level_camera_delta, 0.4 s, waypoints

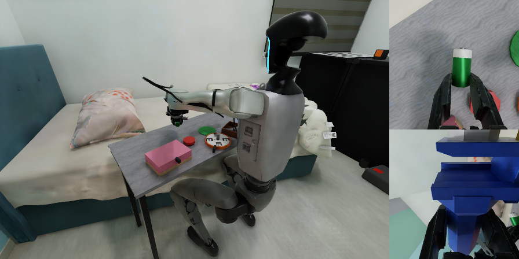R 89 264 816, -65 3 76, -15 97 -17, 40. L -86 393 756, -4 86 51, 100 2 6, 23. Camera 563, 0 49 87, 100 0 0

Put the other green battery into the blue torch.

R500500500500500500460 L524422487509553522477
